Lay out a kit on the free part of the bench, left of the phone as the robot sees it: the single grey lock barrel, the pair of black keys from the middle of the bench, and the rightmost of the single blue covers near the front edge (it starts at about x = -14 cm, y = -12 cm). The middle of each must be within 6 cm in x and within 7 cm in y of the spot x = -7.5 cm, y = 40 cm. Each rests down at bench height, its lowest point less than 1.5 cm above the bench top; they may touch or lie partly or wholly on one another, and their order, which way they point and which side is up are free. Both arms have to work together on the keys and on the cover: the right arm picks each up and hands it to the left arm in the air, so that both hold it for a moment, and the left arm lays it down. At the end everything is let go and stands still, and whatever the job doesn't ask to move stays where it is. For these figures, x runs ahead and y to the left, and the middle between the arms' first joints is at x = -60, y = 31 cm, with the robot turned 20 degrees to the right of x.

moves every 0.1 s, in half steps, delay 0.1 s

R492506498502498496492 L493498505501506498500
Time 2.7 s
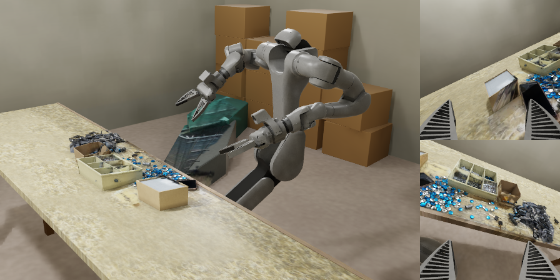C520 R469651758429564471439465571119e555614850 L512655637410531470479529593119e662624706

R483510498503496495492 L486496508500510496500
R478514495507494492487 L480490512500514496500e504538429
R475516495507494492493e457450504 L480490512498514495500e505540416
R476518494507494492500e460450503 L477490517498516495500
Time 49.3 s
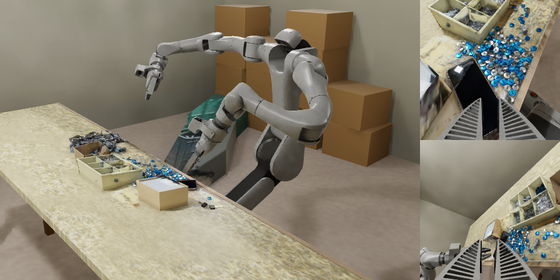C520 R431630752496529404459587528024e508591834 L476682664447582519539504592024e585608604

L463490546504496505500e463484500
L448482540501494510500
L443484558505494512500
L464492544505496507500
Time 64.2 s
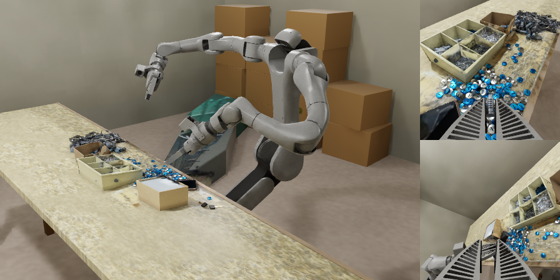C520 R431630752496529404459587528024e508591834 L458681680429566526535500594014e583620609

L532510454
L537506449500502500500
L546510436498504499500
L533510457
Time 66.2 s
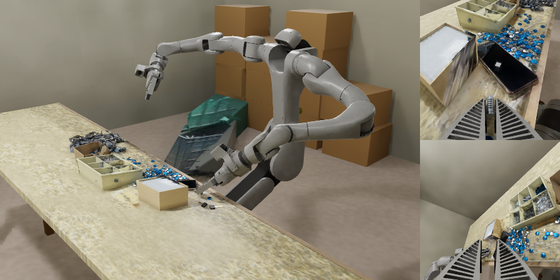C520 R431630752496529404459587528024e508591834 L489694639432566532543501590014e625602608

L494506494
L499504497500500500514
L499500497498502499511
L499500497498502499507
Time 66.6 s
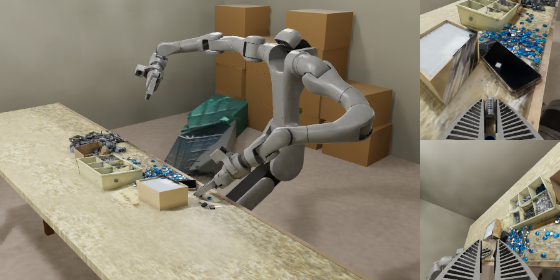C520 R431630752496529404459587528024e508591834 L488696638432565532543500590021e625605609

Le503510504
L503504499e504512505
hold
L501492503
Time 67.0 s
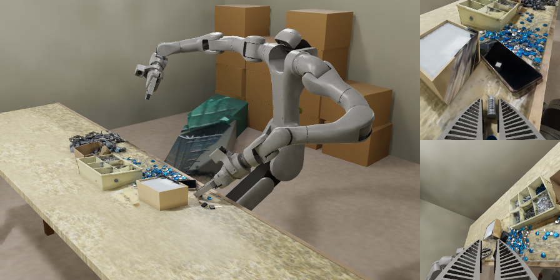C520 R431630752496529404459587528024e508591834 L488696638432566532543501590024e625606609

L501486503
L508460498
L515438497
L530428496e542496514
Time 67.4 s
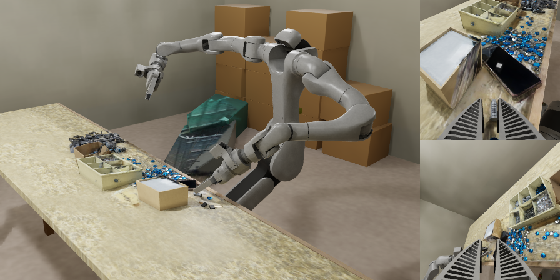C520 R431630752496529404459587528024e508591834 L488689636431565531543502590024e627605609

L542424494e548500520
L536444492
L527470497
L516488500
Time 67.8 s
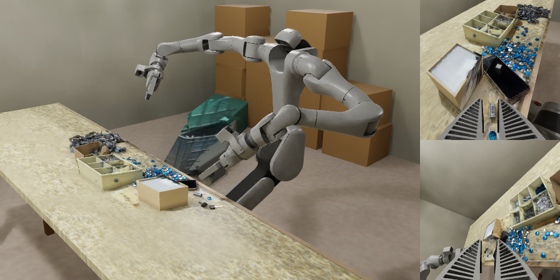C520 R431630752496529404459587528024e508591834 L494675634432566532543502590024e634603611

L508496502
L504500502
hold
hold
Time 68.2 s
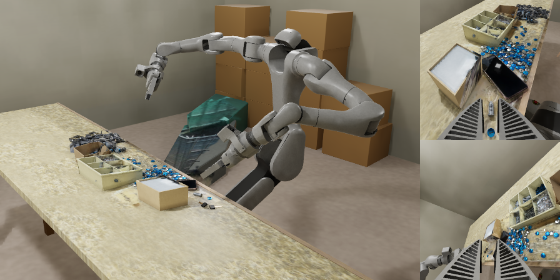C520 R431630752496529404459587528024e508591834 L495674635432566532543501590024e635603612

hold
hold
hold
hold
hold
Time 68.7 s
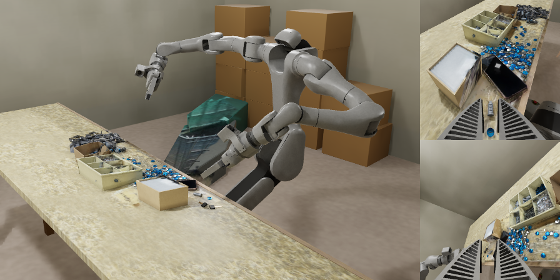C520 R431630752496529404459587528024e508591834 L495674635432566532543501590024e635603612

hold
hold
hold
hold
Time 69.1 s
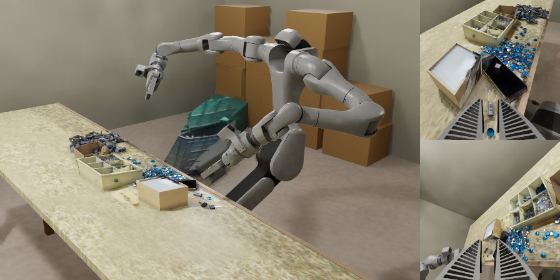C520 R431630752496529404459587528024e508591834 L495674635432566532543501590024e635603612

hold
hold
hold
hold
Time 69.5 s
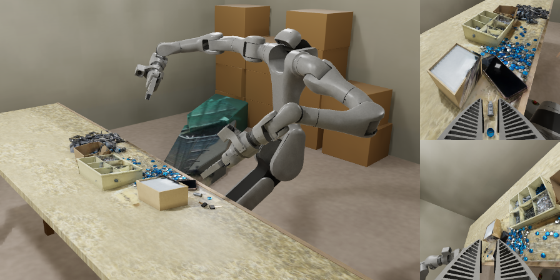C520 R431630752496529404459587528024e508591834 L495674635432566532543501590024e635603612

done
